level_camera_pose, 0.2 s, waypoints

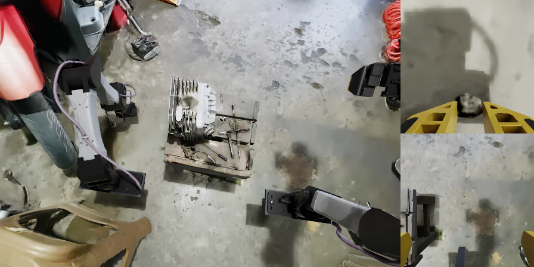R 405 419 238, 8 89 45, 99 -1 -16, 94. L -363 1001 421, -6 97 25, 99 2 16, 20. Camera 1054, 0 96 29, 100 0 0
R601605310508589545599499484094 L409750355494597525599502516020

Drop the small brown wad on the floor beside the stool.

L411751355495597525599501516005
